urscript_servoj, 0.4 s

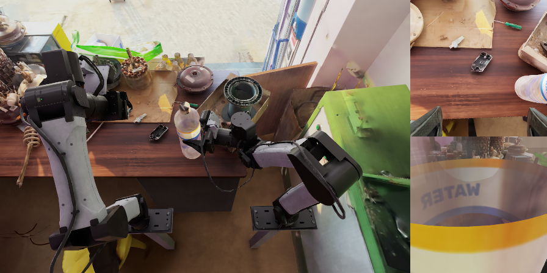R joints 36 84 26 49 -37 -7, 245 64 170, 28 95 -12, 96 -28 2, 76. L joints 13 66 98 -89 15 9, 222 248 339, 57 -13 -81, -5 -99 12, 69. Camera -180 6 852, 51 1 -86, -2 -100 -2
servoj([0.6327, 1.4614, 0.4489, 0.8570, -0.6435, -0.1186]) # right
rq_move(57) # right
servoj([0.2255, 1.1530, 1.7083, -1.5491, 0.2558, 0.1651]) # left
rq_move(77) # left

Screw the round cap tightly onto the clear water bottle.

servoj([0.5845, 1.4177, 0.3562, 0.9239, -0.7445, -0.0760]) # right
rq_move(163) # right
rq_move(73) # left
